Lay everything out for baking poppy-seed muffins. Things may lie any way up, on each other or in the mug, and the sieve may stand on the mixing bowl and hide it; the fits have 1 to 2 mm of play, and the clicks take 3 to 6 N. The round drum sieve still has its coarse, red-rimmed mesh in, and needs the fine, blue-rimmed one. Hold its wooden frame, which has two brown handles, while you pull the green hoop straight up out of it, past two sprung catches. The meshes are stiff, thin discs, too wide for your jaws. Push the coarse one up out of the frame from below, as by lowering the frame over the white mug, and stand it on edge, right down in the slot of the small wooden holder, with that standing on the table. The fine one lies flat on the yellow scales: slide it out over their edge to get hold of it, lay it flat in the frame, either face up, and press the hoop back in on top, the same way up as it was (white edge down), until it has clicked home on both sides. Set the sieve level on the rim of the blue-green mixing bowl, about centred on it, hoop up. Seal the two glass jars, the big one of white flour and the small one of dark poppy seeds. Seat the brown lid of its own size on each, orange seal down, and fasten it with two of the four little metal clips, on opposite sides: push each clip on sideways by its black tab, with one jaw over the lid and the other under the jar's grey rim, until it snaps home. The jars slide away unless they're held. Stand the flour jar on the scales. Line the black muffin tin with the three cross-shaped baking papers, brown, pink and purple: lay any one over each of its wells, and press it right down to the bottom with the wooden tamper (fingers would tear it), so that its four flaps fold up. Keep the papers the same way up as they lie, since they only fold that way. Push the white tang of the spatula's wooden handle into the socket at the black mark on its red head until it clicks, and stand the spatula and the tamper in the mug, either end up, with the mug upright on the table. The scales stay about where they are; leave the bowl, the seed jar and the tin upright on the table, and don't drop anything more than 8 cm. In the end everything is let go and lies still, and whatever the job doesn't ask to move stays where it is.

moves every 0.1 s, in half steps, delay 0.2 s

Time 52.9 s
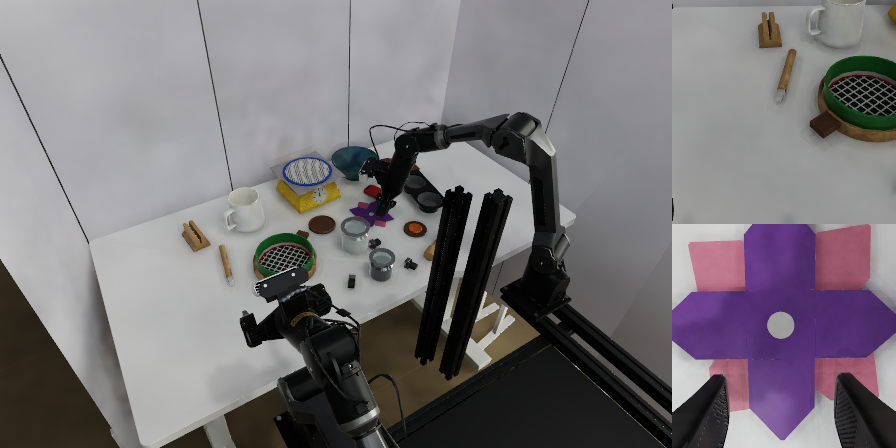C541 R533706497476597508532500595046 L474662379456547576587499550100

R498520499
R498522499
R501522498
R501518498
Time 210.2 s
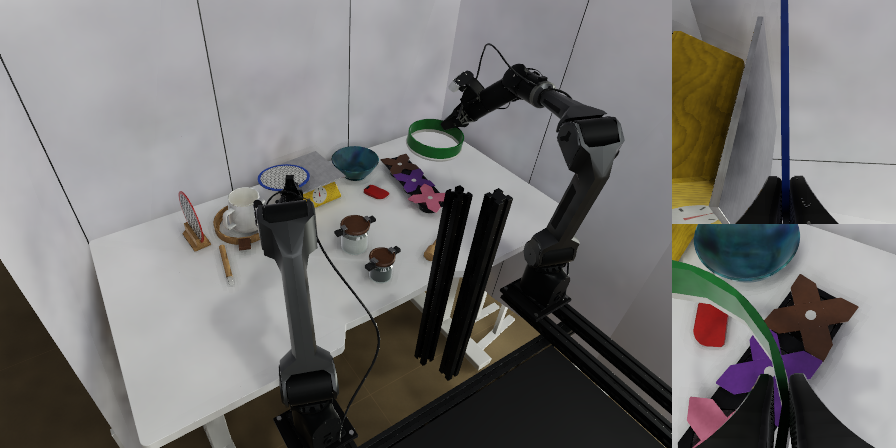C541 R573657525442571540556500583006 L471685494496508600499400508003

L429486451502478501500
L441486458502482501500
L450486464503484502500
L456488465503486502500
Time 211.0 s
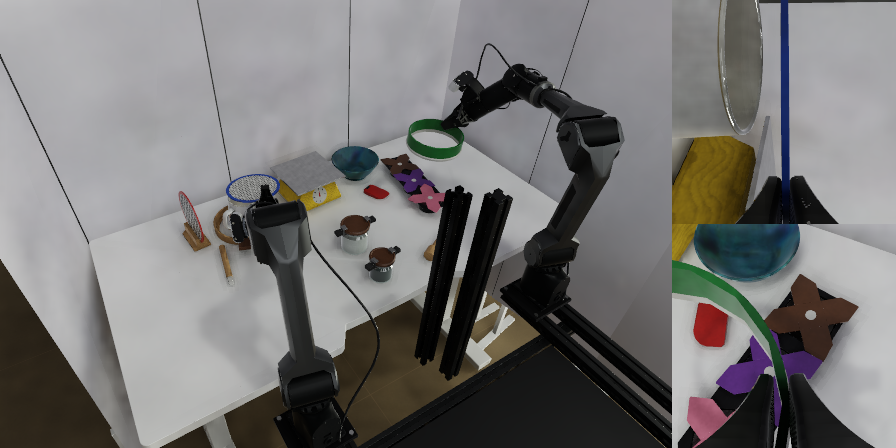C541 R573657525442571540556500583006 L455684483479508597498400508003

L478488479502492501500
L479490480502494501500
L481492481502494501500
L481490481503494502500
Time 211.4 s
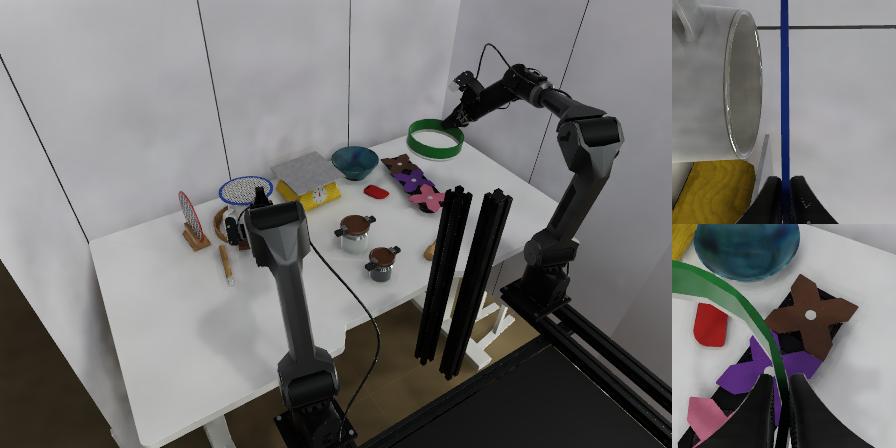C541 R573657525442571540556500583006 L452684480475508596498400508003

L483490485503494502500
L489488488
L491488492
L493490493
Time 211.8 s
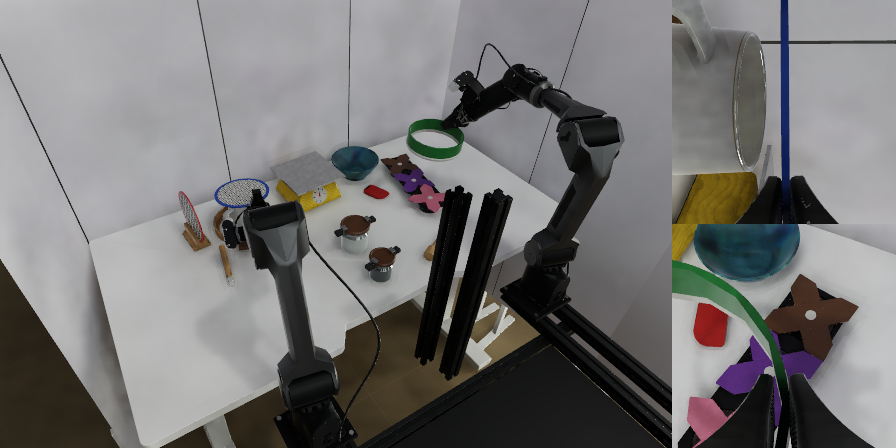C541 R573657525442571540556500583006 L450684479472508596498400508003

L494490494
L494490494
L496492495
L498494496
hold
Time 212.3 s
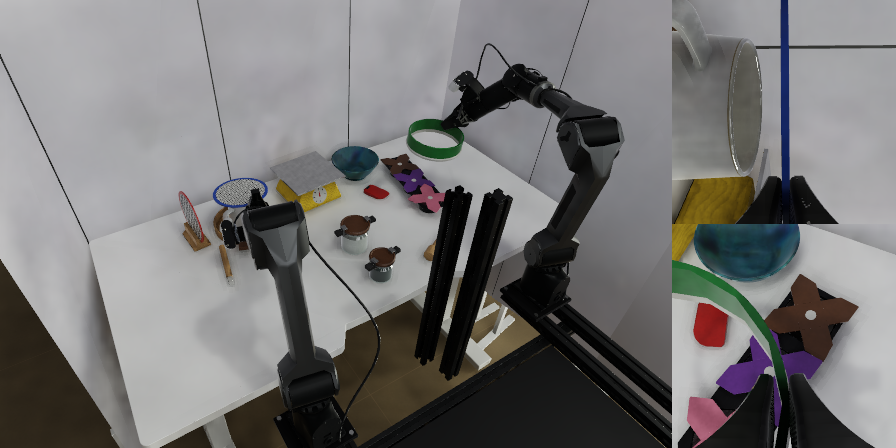C541 R573657525442571540556500583006 L450683478472507596498400507003

hold
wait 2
L497510501
L495520504499502502500
L492530505
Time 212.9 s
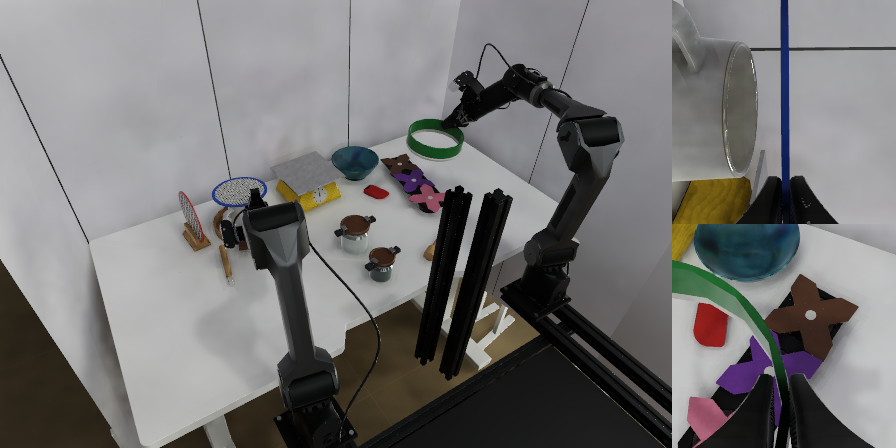C541 R573657525442571540556500583006 L449682478471507596499400507003

L494538506
L499530506
L503516507
L503508507
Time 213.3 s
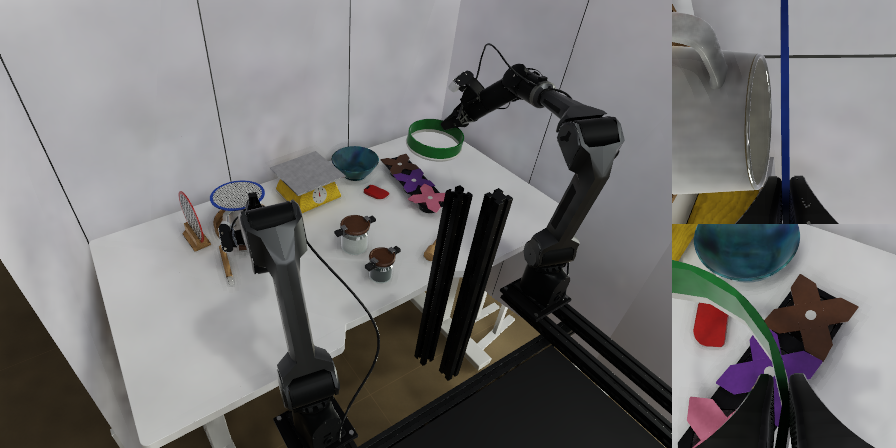C541 R573657525442571540556500583006 L448686478471507595499400507003

L503506507
L503508507498502499514
L503508507498502499510
L501506506498502499514
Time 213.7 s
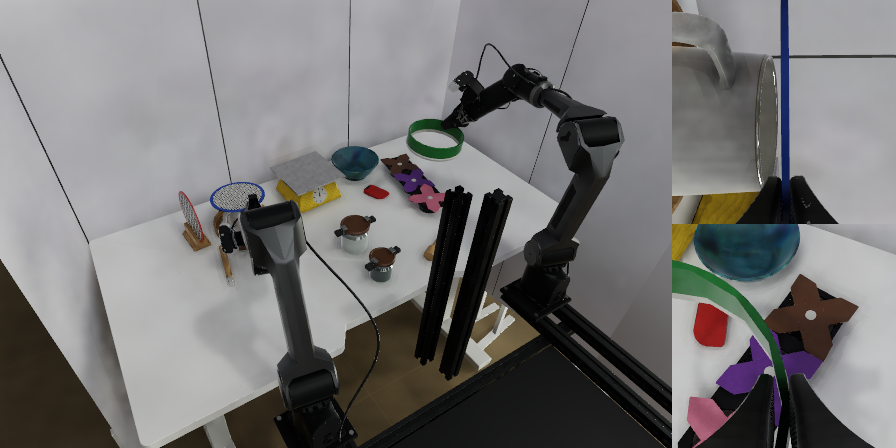C541 R573657525442571540556500583006 L448687478471507595499400507005

L502506504498502499508
L502506501498500499514
L500506500498500499510
L500504500499500497514
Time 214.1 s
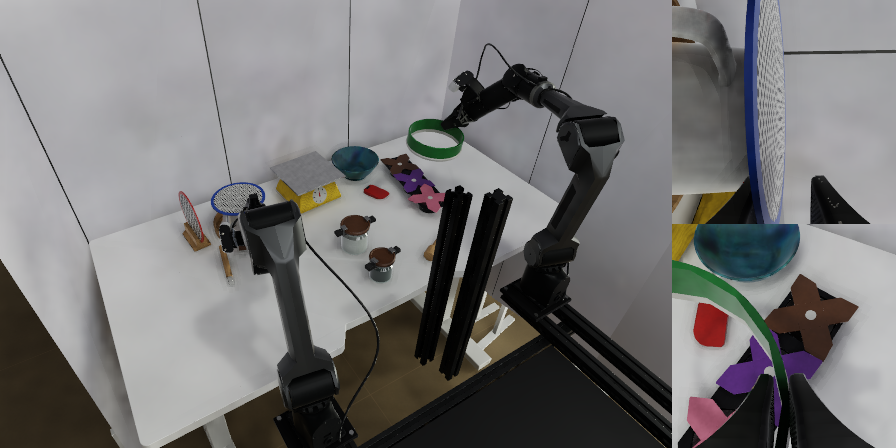C541 R573657525442571540556500583006 L448687478472507596500400507023

L498504499499500497510
L500504500500500500506
hold
hold
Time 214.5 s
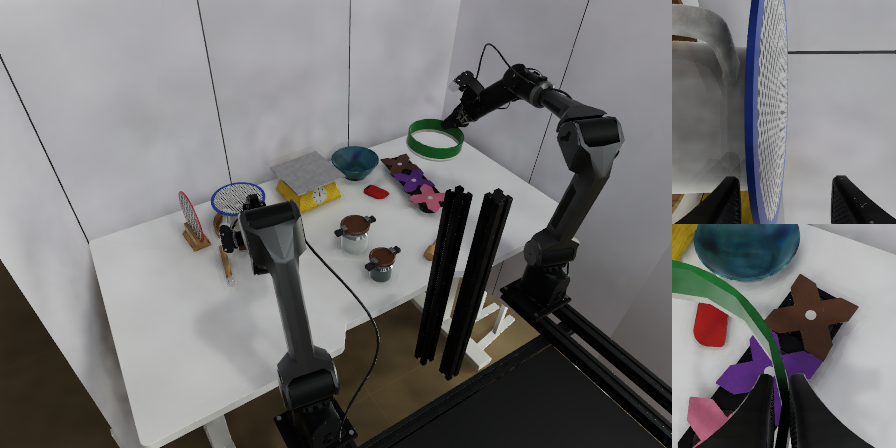C541 R573657525442571540556500583006 L448687478472507596499400507039

hold
hold
L508496476
L515492450
L519492432
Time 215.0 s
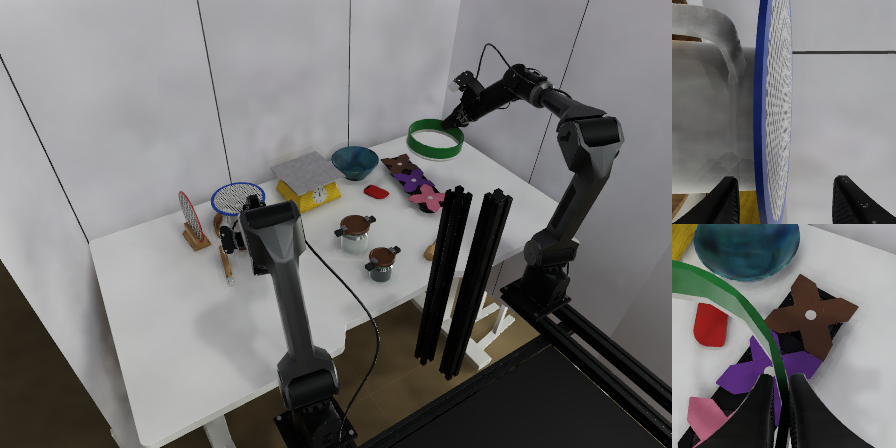C541 R573657525442571540556500583006 L448688478472507596499400507040

L521488426
L520480430491500511500
L520472434481500523500
L515478450473500532500
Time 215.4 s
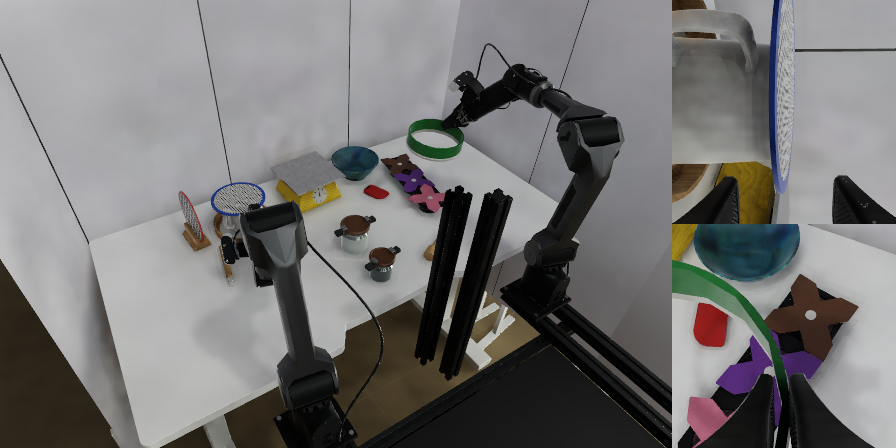C541 R573657525442571540556500583006 L451687468472508596499400508040

L510492461466502535500
L502504471463502536500
L501510475462502535500
L499512478460504534500
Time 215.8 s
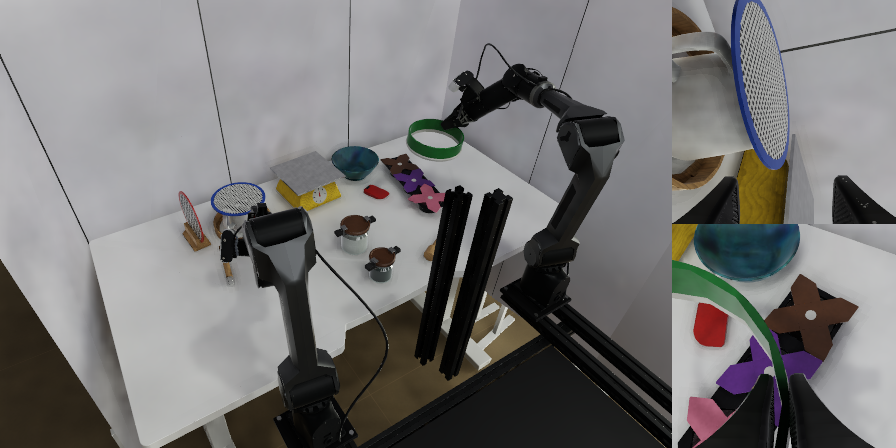C541 R573657525442571540556500583006 L453682461471515594517404521040

L500512481461506532500
L500510486461508532500
L500506488464510532500
L499506490464512532505
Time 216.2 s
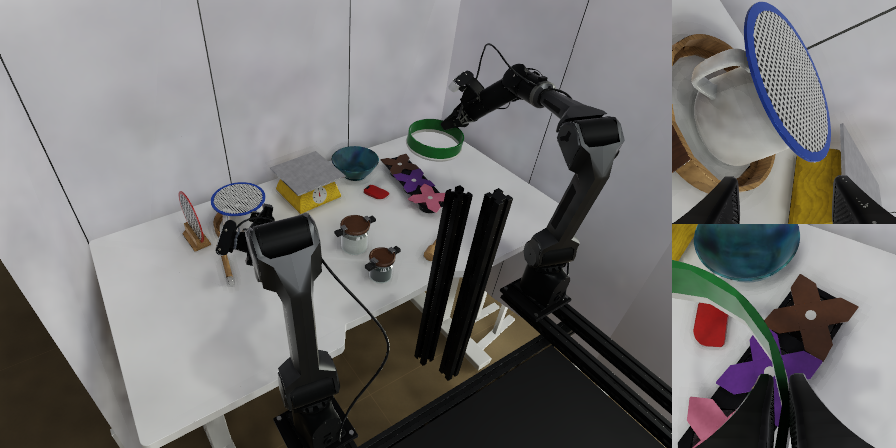C541 R573657525442571540556500583006 L452684458469530590536416540040

L497506489462514531505
L496508491461516528500
L494508491462516526500
L494512491461518525500
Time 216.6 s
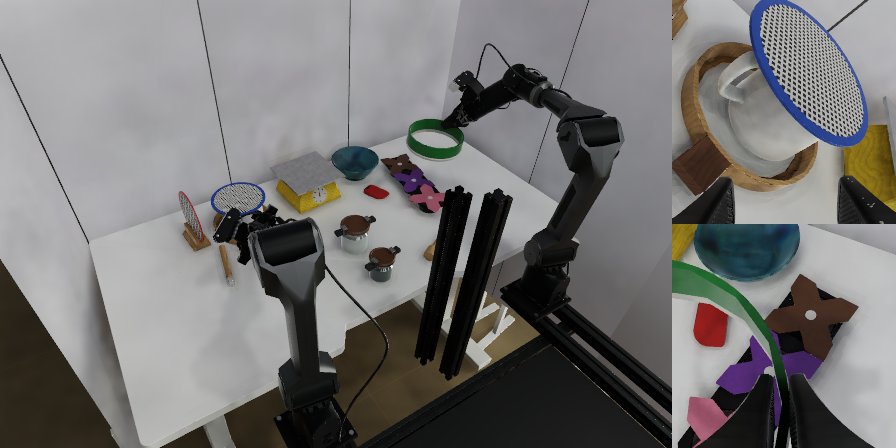C541 R573657525442571540556500583006 L451686456470543585554434552044

L494512491461520525500
L493512493462522523500
L493514493461522521500
L492516495460524520500
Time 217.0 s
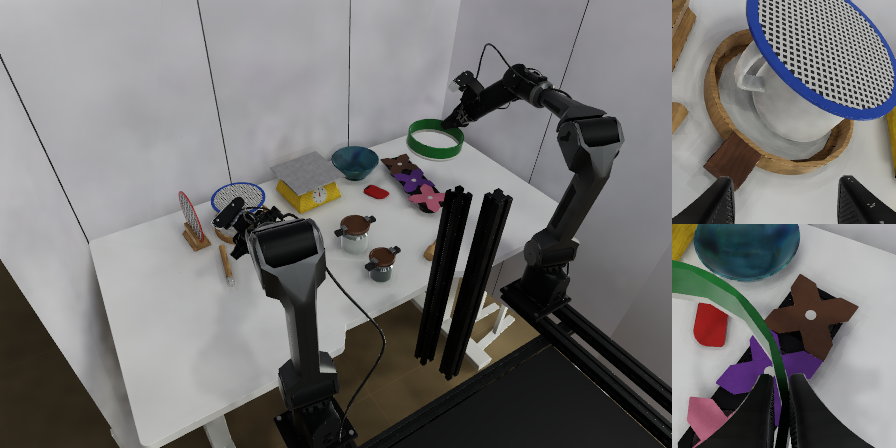C541 R573657525442571540556500583006 L450687456472557577570457557044

L492522495458528518500
L492526497460530515500
L494526499460530511500
L494528501461530509500
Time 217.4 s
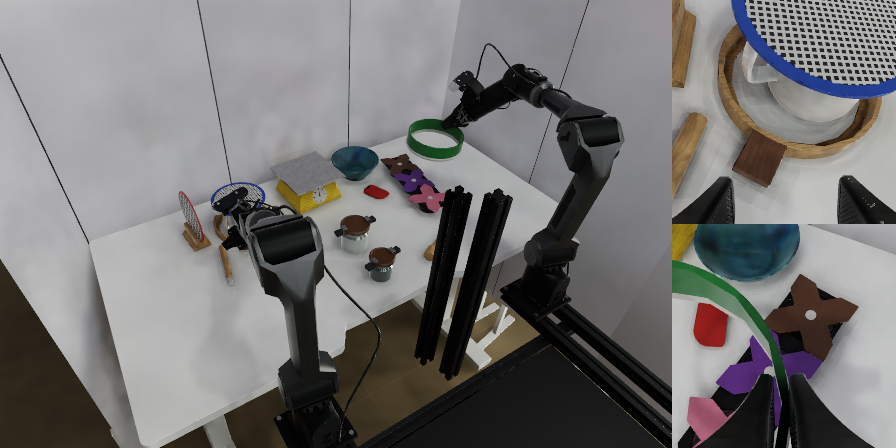C541 R573657525442571540556500583006 L448689456475570568583479552044

L494528501462532507500
L492530505464534506500
L491532506463536503500
L494530510471528501500
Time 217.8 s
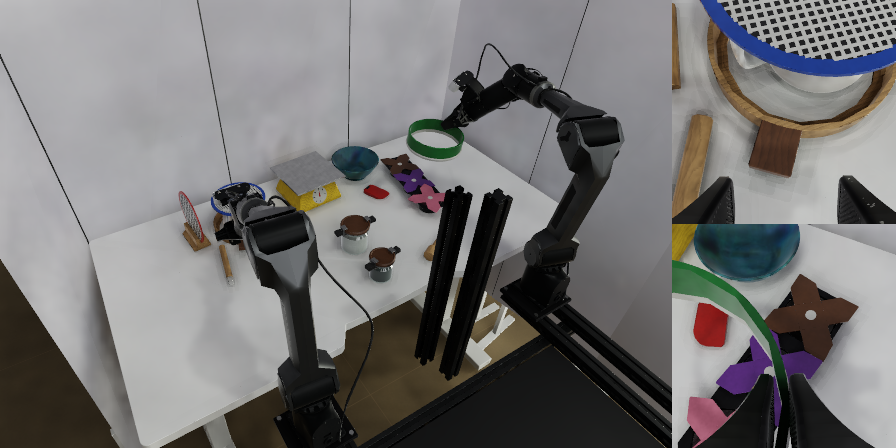C541 R573657525442571540556500583006 L446692457481579558591492541044

L496526510479520499500
L498522511486512496500
L499518509489508495500
L499516509490508496500
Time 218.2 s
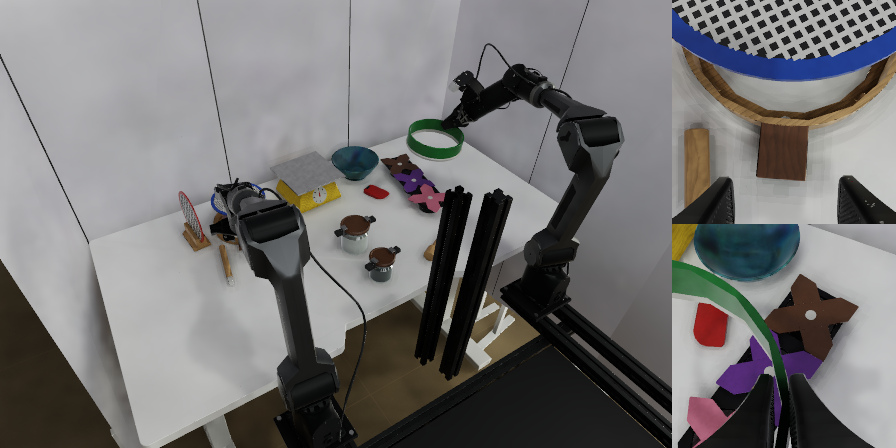C541 R573657525442571540556500583006 L444696460488587548597499526044

L500514507492508497500
L499514506492508497500
L500512504493506496500
L502508501495502497500
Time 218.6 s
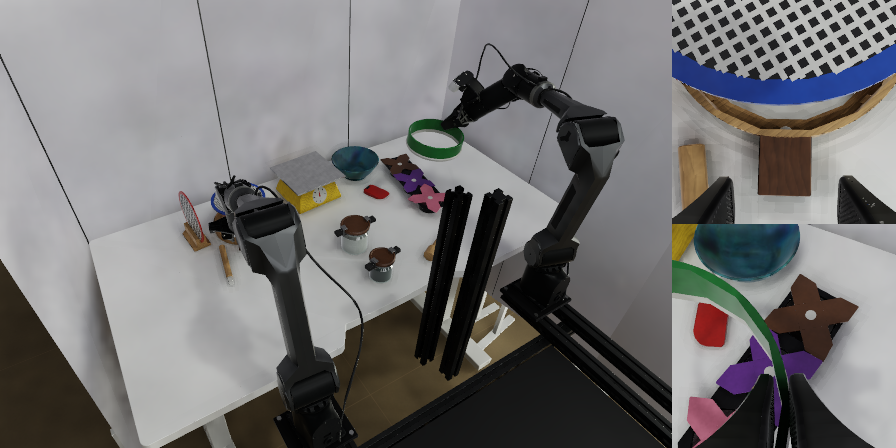C541 R573657525442571540556500583006 L443698462490589545598500521044

L504504498
L505502496
L505502496
L505502496
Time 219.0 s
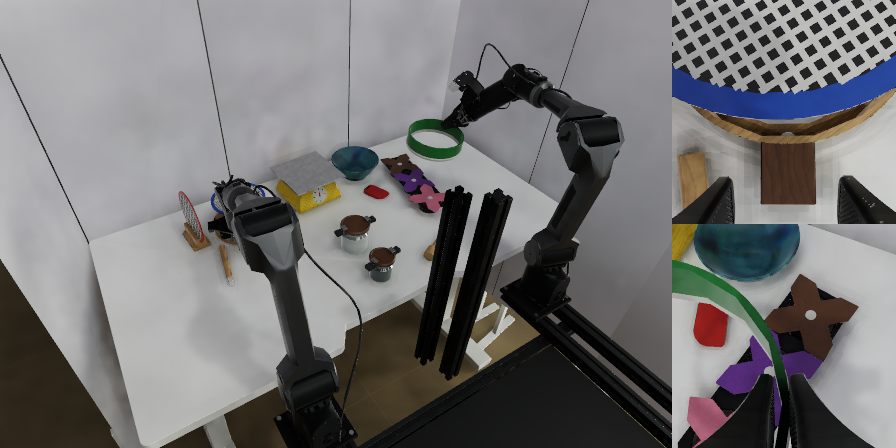C541 R573657525442571540556500583006 L443699463491590544598500519044

L504502498
hold
hold
hold
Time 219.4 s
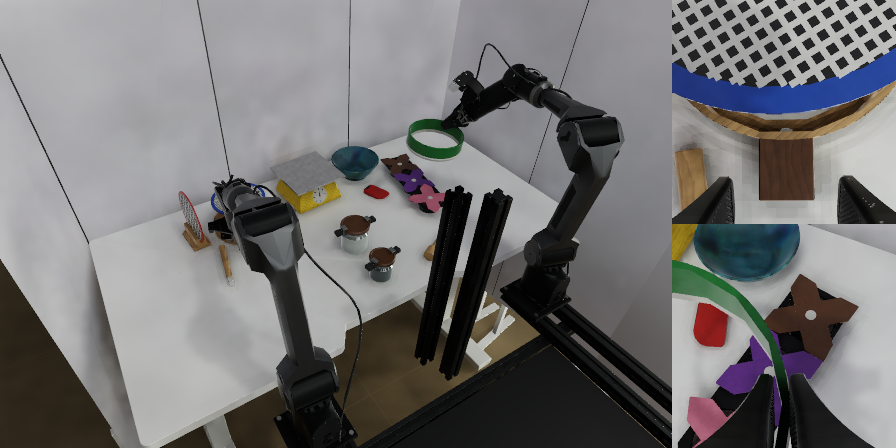C541 R573657525442571540556500583006 L443700463492590543598500518044

L501528510
L500556519499500497500
L498550518
L501538517
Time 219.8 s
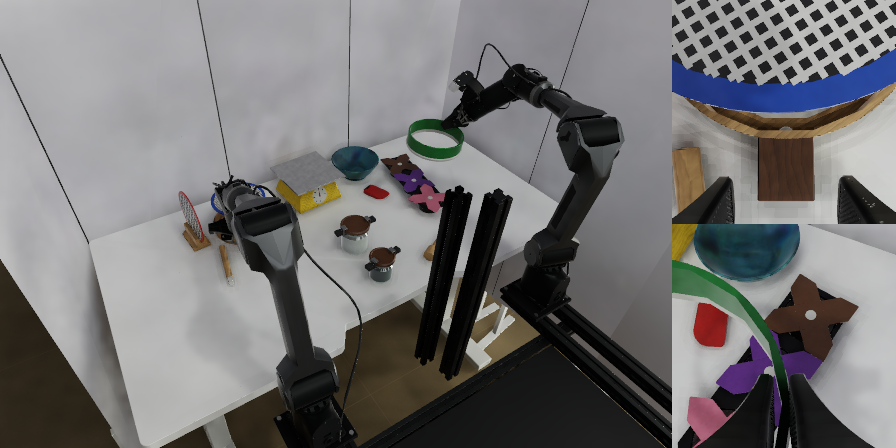C541 R573657525442571540556500583006 L443703463493591541598499519044

L500524514
L501514513
L504506509
L505502508
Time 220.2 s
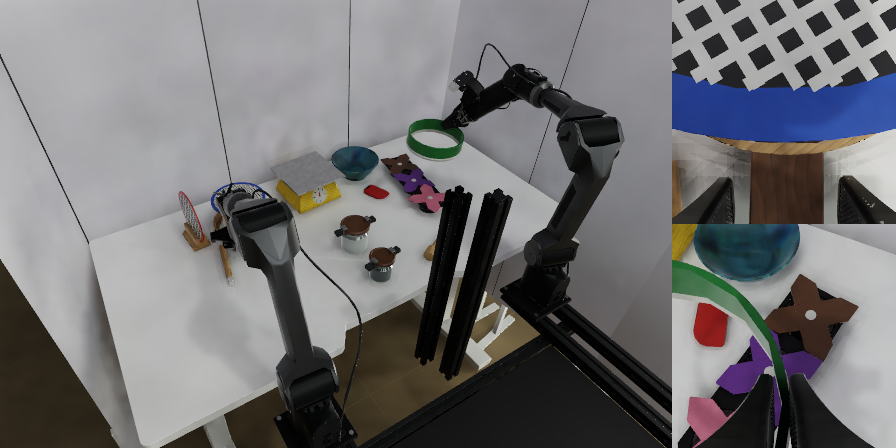C541 R573657525442571540556500583006 L442709464493591541598498521044

L506500506
L506500506
L506500506
L504500505
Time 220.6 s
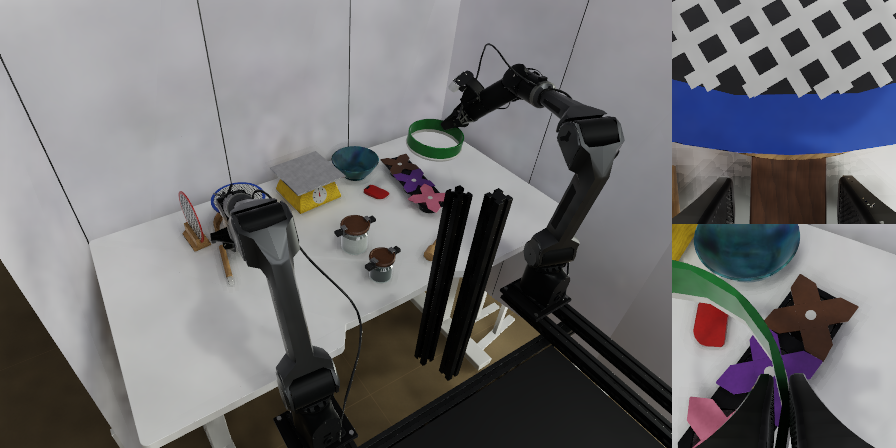C541 R573657525442571540556500583006 L442710465493591541598498521044

hold
L501502498500502500460
L501502498500502500460
L501502498498500499470
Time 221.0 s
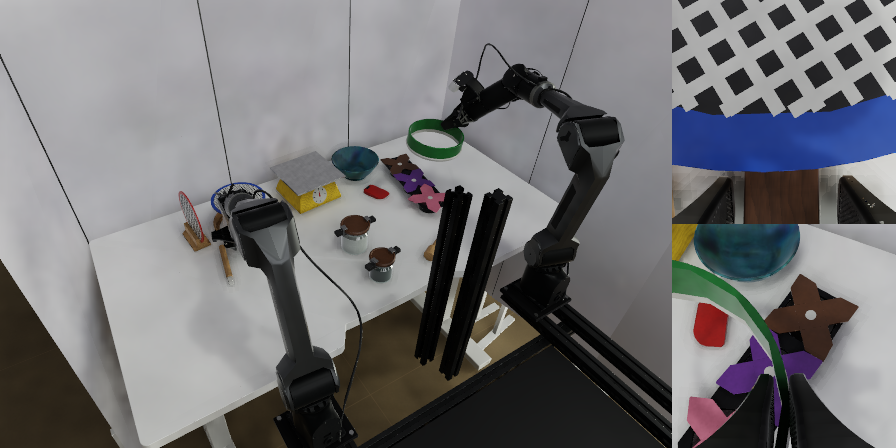C541 R573657525442571540556500583006 L443709466493590543598499519037

L499502497498500499471
L499484497498500499471
L499466497
L499452497
L499440497
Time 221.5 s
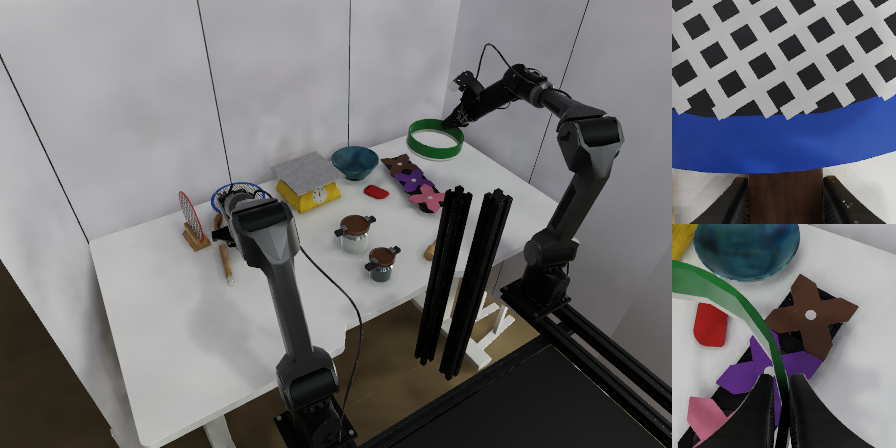C541 R573657525442571540556500583006 L443709466494591542598498518030

L494432501
L493428503504498505490
L493428503504498505490
L494428501
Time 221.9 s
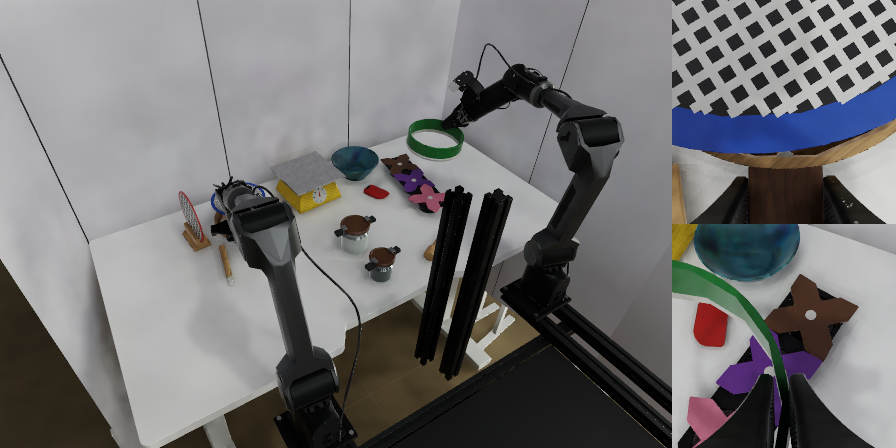C541 R573657525442571540556500583006 L444702465495591540598498518030

L496444502
L498460503
L498474503
L495476504
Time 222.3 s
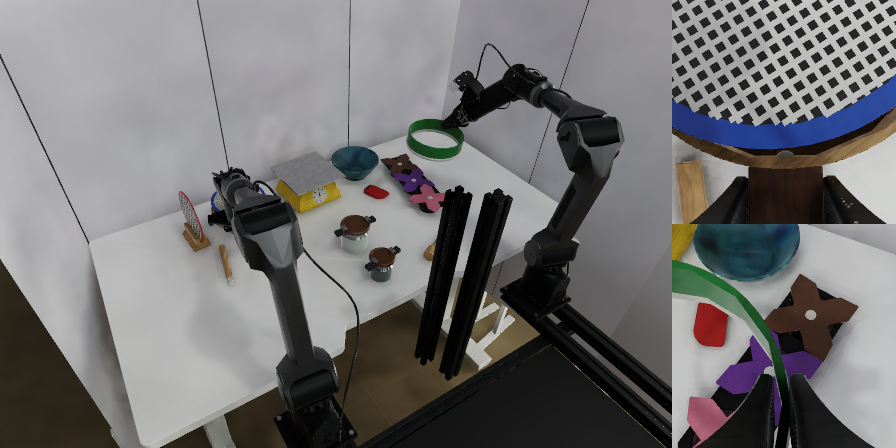C541 R573657525442571540556500583006 L443696465494591540598498518030

L495476504
L495476504
L495480504
L498486503
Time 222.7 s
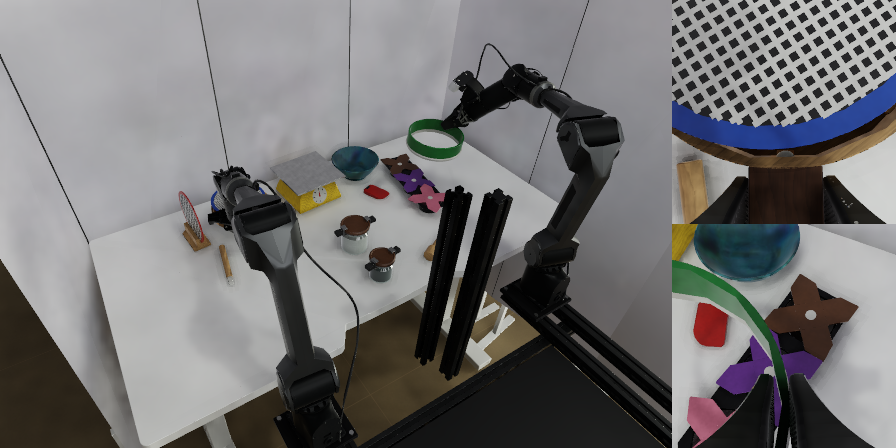C541 R573657525442571540556500583006 L443695465494591541598499518030

L499494502
hold
hold
hold
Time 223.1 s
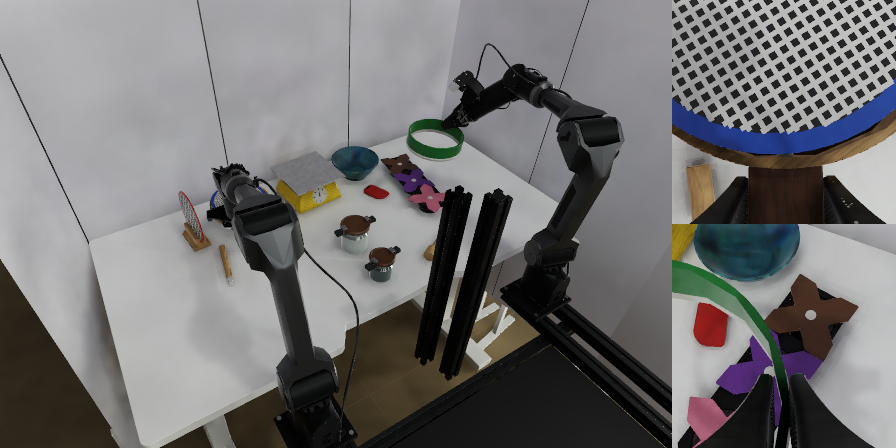C541 R573657525442571540556500583006 L443693466493591542598499519030

L495494497
L492488495
L492480495
L492476495
L493474496
L493474496
L494470499
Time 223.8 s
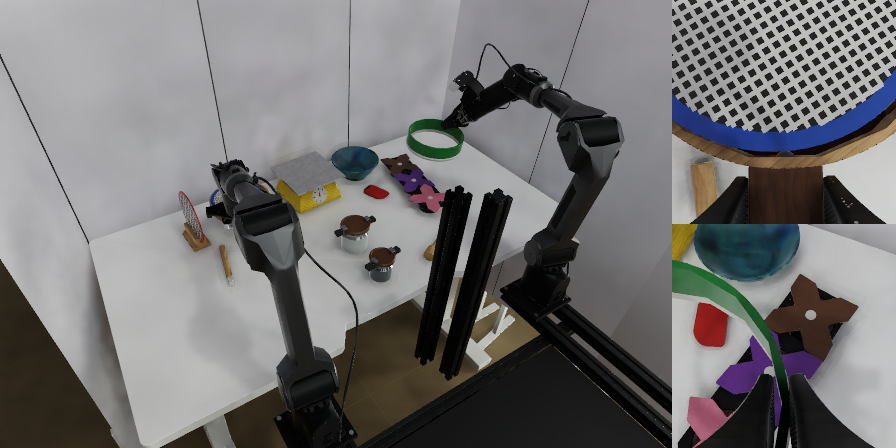C541 R573657525442571540556500583006 L443690465493591542598499518030

L494466499
L495456497
L494450494
L510426487501490498490
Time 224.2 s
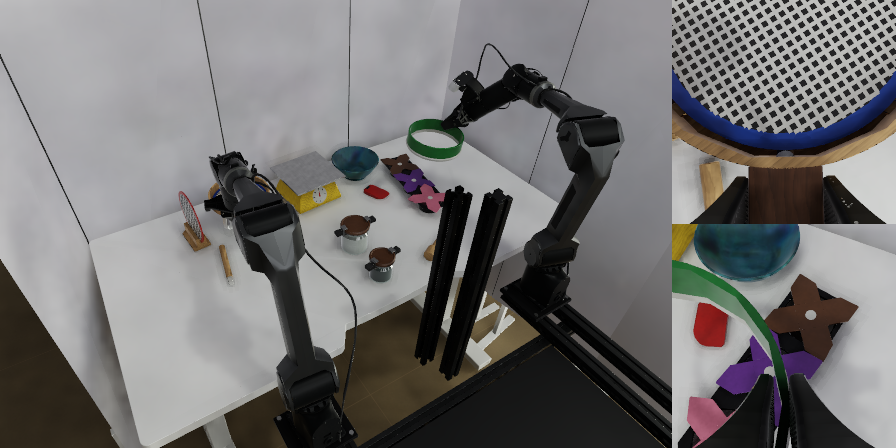C541 R573657525442571540556500583006 L443685465493591542598499518030

L526406481503482499490
L547420473503470499490
L565446468500462500490
L548476476500470500490
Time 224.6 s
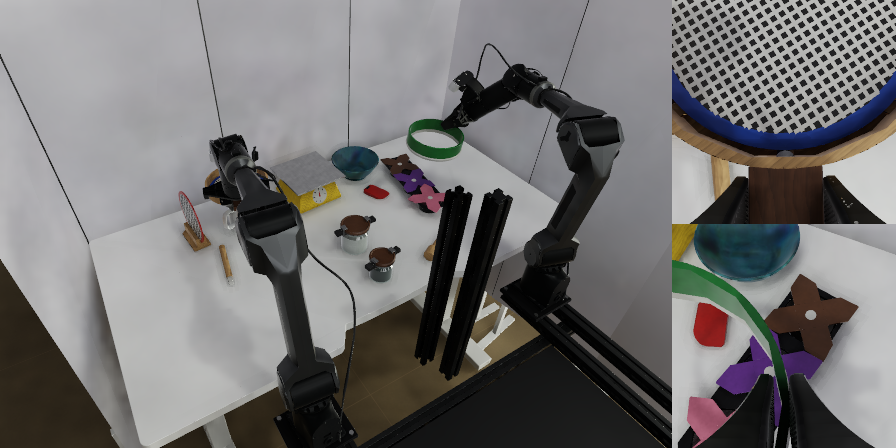C541 R573657525442571540556500583006 L445673463491591541597499524030

L549502471498468499490
L556512467498464499490
L567520464499456497490
L570522464501456498490
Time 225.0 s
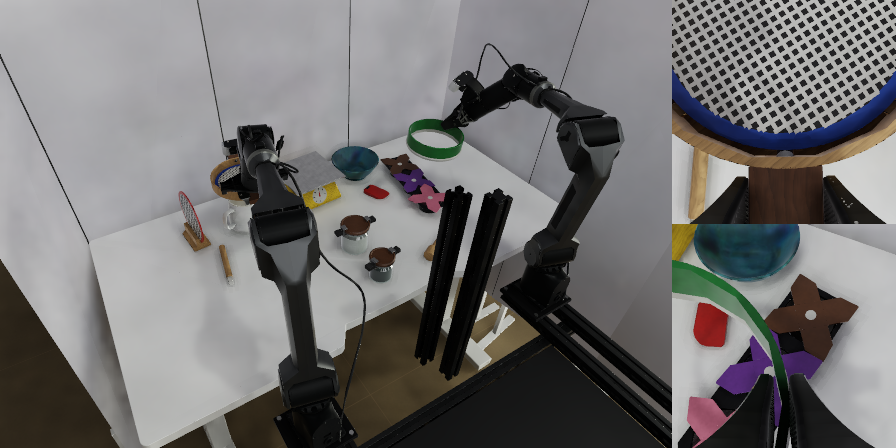C541 R573657525442571540556500583006 L455668459483591539591499541030

L545518474500468500490
L543524473500468500490
L550532470500466500490
L543530473500470500490
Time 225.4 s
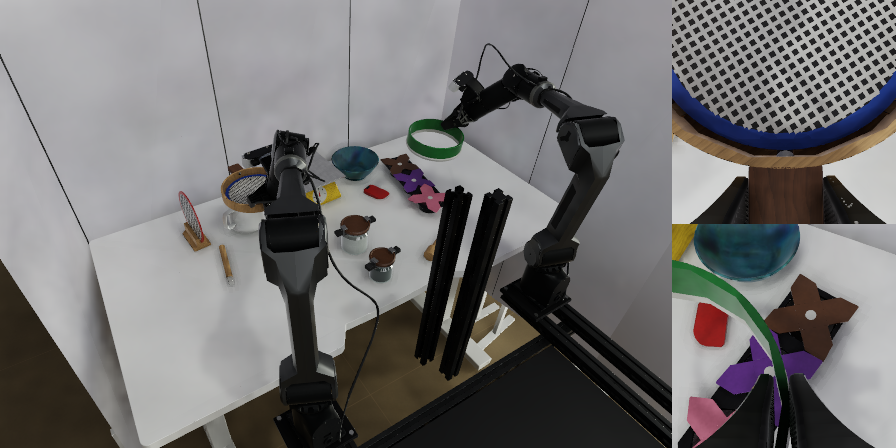C541 R573657525442571540556500583006 L466670454475591535580499560030

L544536471497470501490
L547542470497468501490
L541540472497470501490
L542548470497470501490
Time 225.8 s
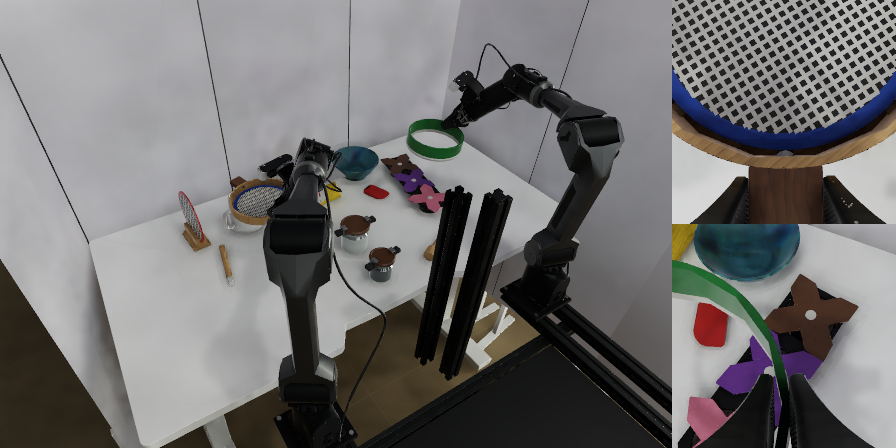C541 R573657525442571540556500583006 L475674450470591530569498573030

L545556469496468502490
L542558470493470503490
L540568471493472503490
L537576471493472503490
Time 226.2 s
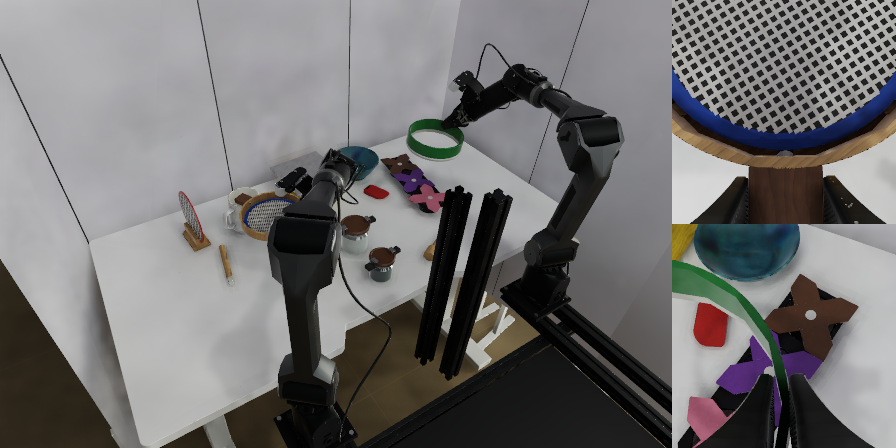C541 R573657525442571540556500583006 L484680446466590526556496583030

L534576472493474503490
L522558480495482504490
L511552486495490504490
L506552490497494505490
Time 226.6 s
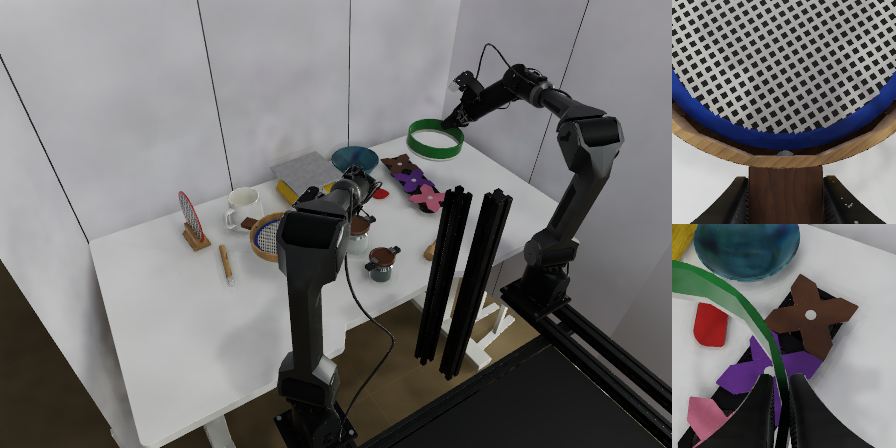C541 R573657525442571540556500583006 L492690441462591519541498591030

L504552490495496504490
L503548492495496504490
L501540491495498504490
L499536490495498504490
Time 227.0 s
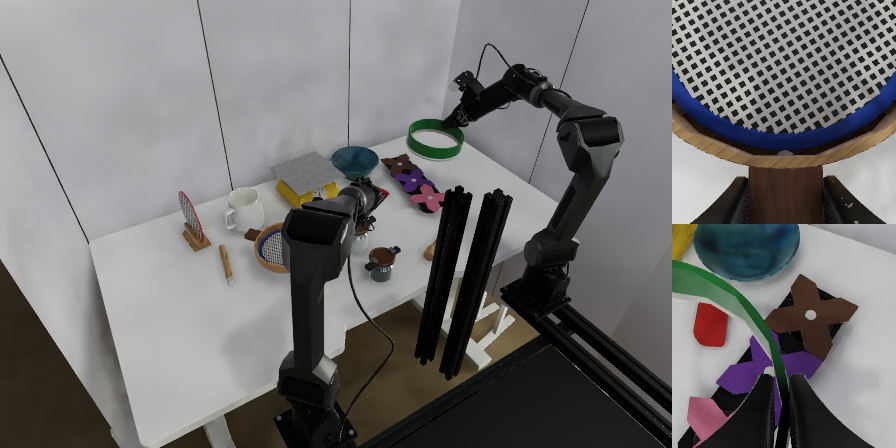C541 R573657525442571540556500583006 L494695441462591518538497593030

L499534490495498504490
L498534492495500504490
L496534491494500506490
L496532491492500505490
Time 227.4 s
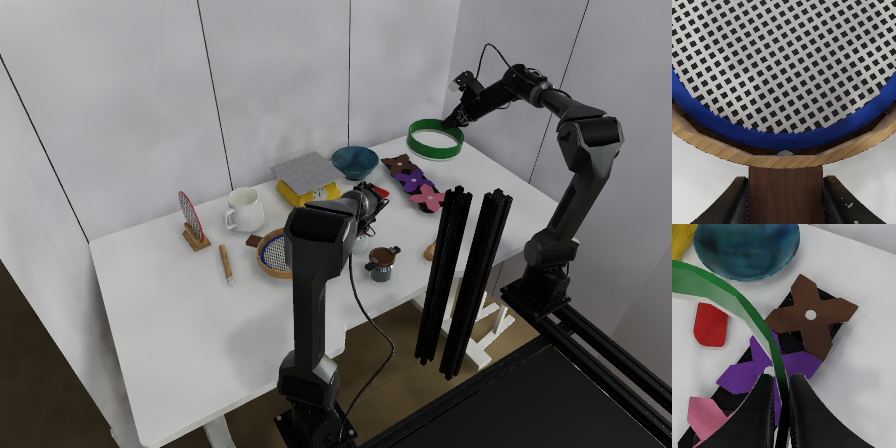C541 R573657525442571540556500583006 L495699441462591518536497593030

L496526491492500505490
L495520490495500504490
L495516490495502504490
L494516491495502504490
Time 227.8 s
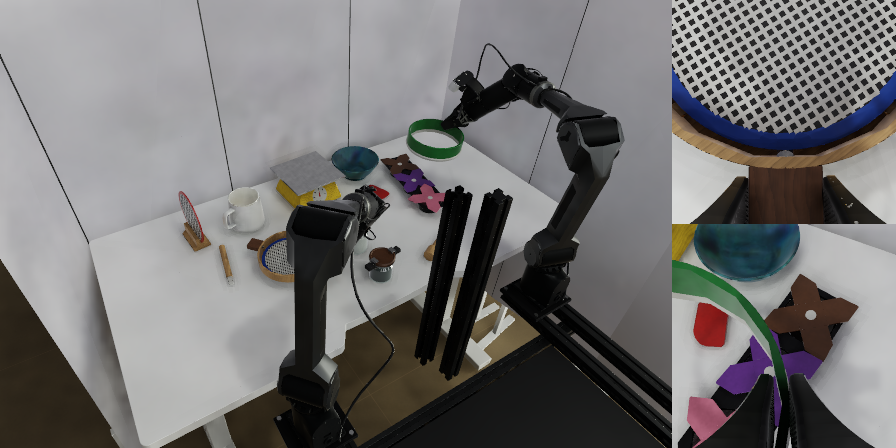C541 R573657525442571540556500583006 L495701441461591517535497594030

L494514491495502504490
L494512491495502504490
L495512492495502504490
L498508496
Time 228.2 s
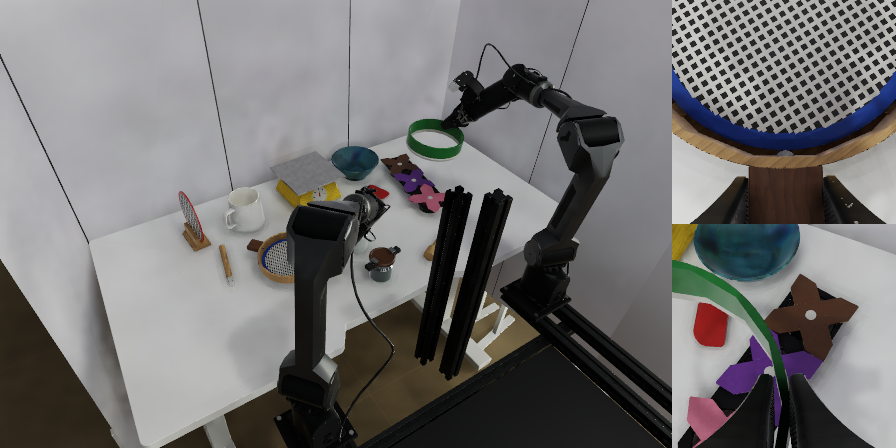C541 R573657525442571540556500583006 L495702440461590517535498594030

L497506498
L498502499
hold
hold
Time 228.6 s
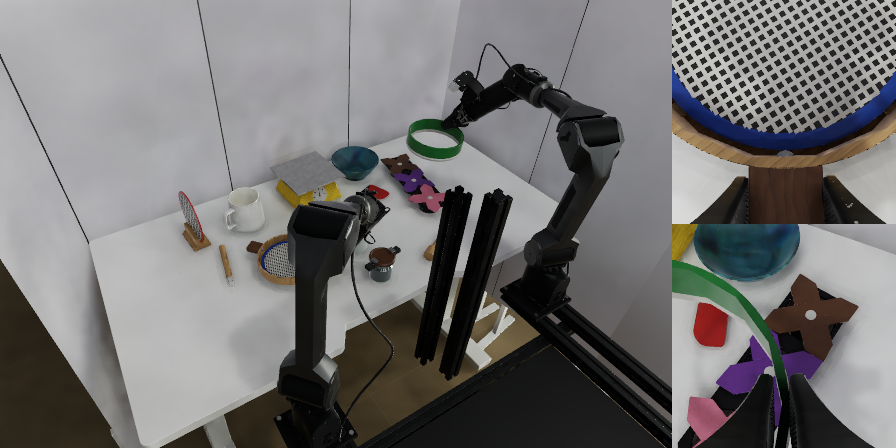C541 R573657525442571540556500583006 L494703440460590516536499593030

hold
L494506510498498499490
L487510518
L483514527501498498490
L483512532502498497490
L489514526
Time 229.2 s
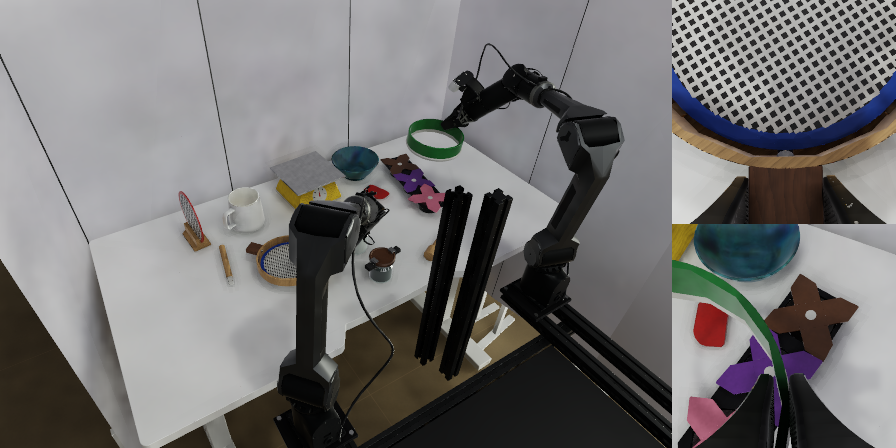C541 R573657525442571540556500583006 L493705440459590514535501593030

L494514517
L498516511
L499516509
L499512506
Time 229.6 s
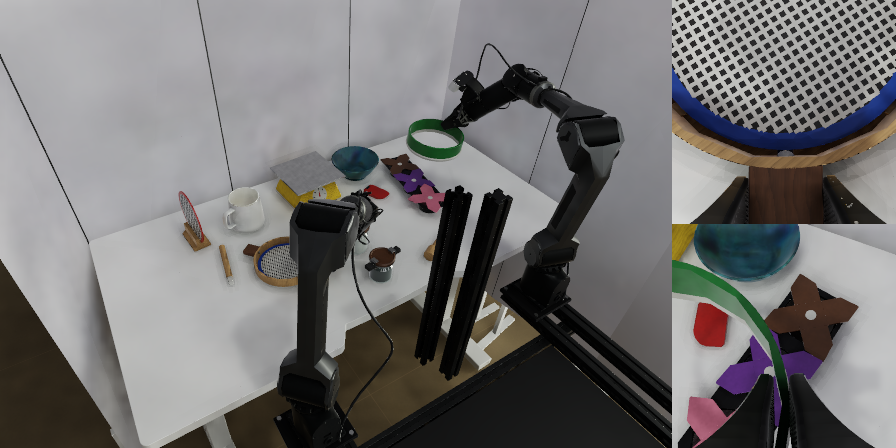C541 R573657525442571540556500583006 L492708443460591514535501594030

L496506502
L497504501
L498504499
L498504499
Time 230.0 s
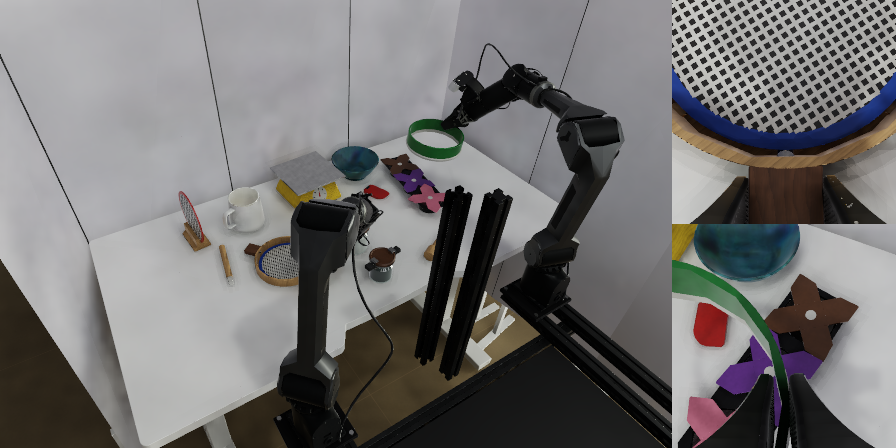C541 R573657525442571540556500583006 L492709444460591515535500594030

L498504499
L498504499501498498514
L498504499500498500514
L500504500498500499512
L500500500
L507480497
L514462497
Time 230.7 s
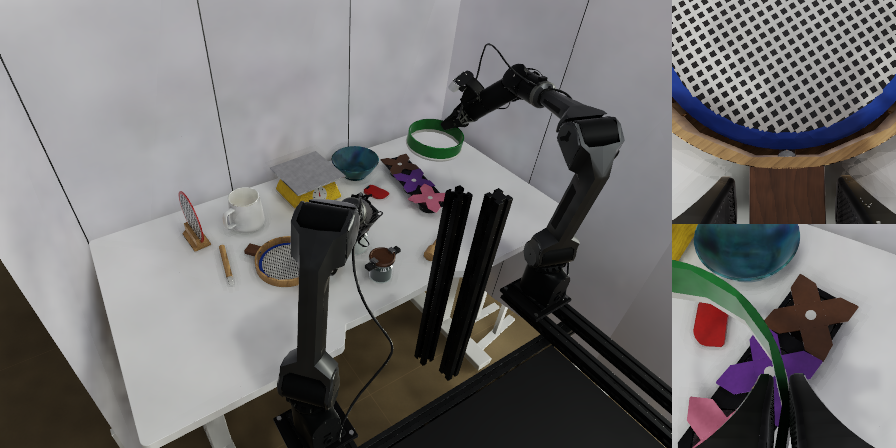C541 R573657525442571540556500583006 L492710444461591515535500594043

L518448494
L522438495
L510450495506516499496
L497464493507532500500
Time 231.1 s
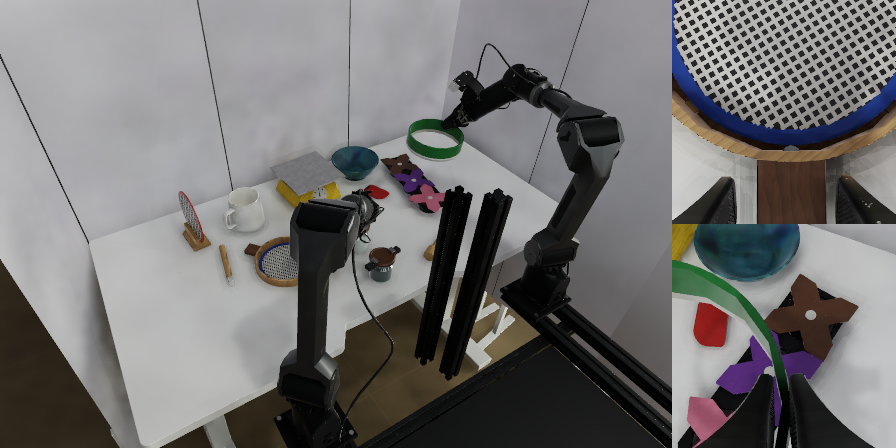C541 R573657525442571540556500583006 L493705443460591514534500594043

L489476491506544501493
L485482493506548501495
L483482497508550503493
L483480497508550503495
